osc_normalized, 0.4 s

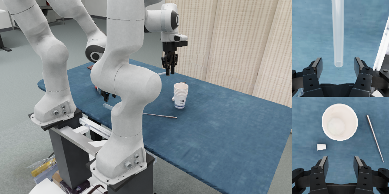R 462 -93 184, -14 -19 -97, -98 -12 16, 40. L 186 77 80, -2 26 -97, -99 -10 -1, 50. Camera -465 -772 664, 64 59 -48, 68 -74 0

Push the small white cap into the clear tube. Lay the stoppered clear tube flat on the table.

[0.131, 0.012, -0.079, -0.056, -0.003, -0.452, 0.05, 0.000, 0.000, 0.000, -0.002, 0.001, 0.005, -0.18]
